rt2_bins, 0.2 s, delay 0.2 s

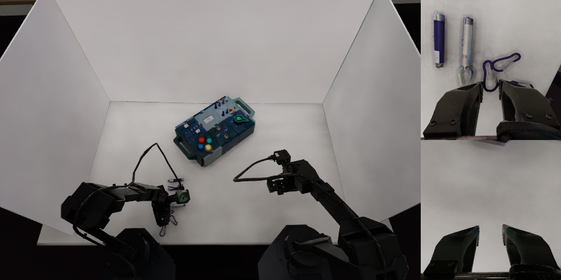R 196 -259 154, 0 -1 -100, -17 98 -1, 29. L 157 202 37, -7 -1 -100, -98 -20 7, 20. Camera -127 5 1078, 51 0 -86, -3 -100 -2

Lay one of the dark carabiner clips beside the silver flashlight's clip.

0 128 128 128 128 128 128 137 141 136 125 128 127 121 194
